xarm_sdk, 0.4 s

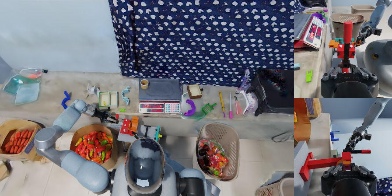R 373 113 65, 60 79 14, -2 -16 99, 22. L 449 248 95, -8 -78 -62, -99 11 -1, 24. Camera -88 -12 1334, 52 2 -85, 4 -100 0
right.set_servo_cartesian([373.4, 112.9, 65.2, 82.1, -4.7, 143.7])
right.set_gripper_position(180)
left.set_servo_cartesian([449.0, 247.6, 94.7, -179.3, -51.8, -96.9])
left.set_gripper_position(195)

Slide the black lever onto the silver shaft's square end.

right.set_servo_cartesian([373.5, 112.7, 65.2, 82.1, -4.8, 143.7])
right.set_gripper_position(0)
left.set_servo_cartesian([448.0, 244.0, 93.5, -179.3, -51.8, -97.0])
left.set_gripper_position(0)
